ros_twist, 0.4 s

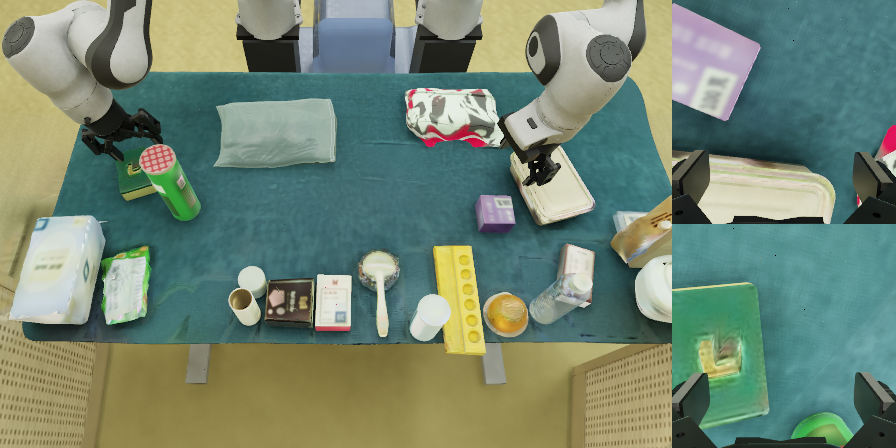R 495 -486 94, -4 21 -98, -24 95 21, 85. L 541 310 113, -11 -6 -99, -91 -40 12, 85. Camera 1098 -63 943, -45 0 -89, 0 100 0

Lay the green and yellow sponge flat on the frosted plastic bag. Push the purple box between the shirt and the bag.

right_twist: {linear: {x: 0.023, y: -0.070, z: -0.015}, angular: {x: -0.45, y: -0.13, z: 0.20}}
right_gripper: {position: 0.085}
left_twist: {linear: {x: 0.135, y: -0.071, z: -0.035}, angular: {x: 0.06, y: -0.25, z: -0.98}}
left_gripper: {position: 0.085}
